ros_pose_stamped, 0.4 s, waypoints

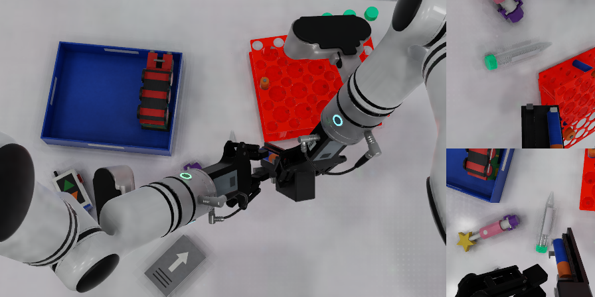R 342 -69 181, -23 27 -93, 21 -92 -32, 31. L 359 -20 172, 40 -58 -71, 88 4 47, 25. Camera 172 31 932, 27 0 -96, 0 -100 0
right_pose: {position: {x: 0.3417, y: -0.0686, z: 0.1809}, orientation: {x: -0.976, y: -0.124, z: 0.099, w: 0.152}}
right_gripper: {position: 0.0311}
left_pose: {position: {x: 0.3591, y: -0.0195, z: 0.1715}, orientation: {x: 0.692, y: 0.613, z: -0.043, w: 0.379}}
left_gripper: {position: 0.0245}

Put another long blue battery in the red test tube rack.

right_pose: {position: {x: 0.3418, y: -0.0686, z: 0.1810}, orientation: {x: -0.976, y: -0.124, z: 0.099, w: 0.152}}
right_gripper: {position: 0.0000}
left_pose: {position: {x: 0.3731, y: -0.0373, z: 0.1460}, orientation: {x: 0.694, y: 0.613, z: -0.041, w: 0.376}}
left_gripper: {position: 0.0267}
